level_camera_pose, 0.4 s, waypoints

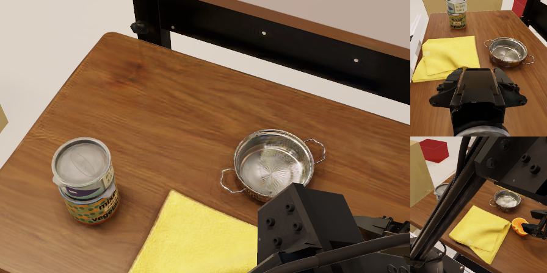R 142 545 234, -73 48 49, 55 -2 84, 48. Camera 613, 0 82 57, 100 0 0
R536636308427548549555498584048

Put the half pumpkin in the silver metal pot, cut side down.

R537639306427541555559498581049
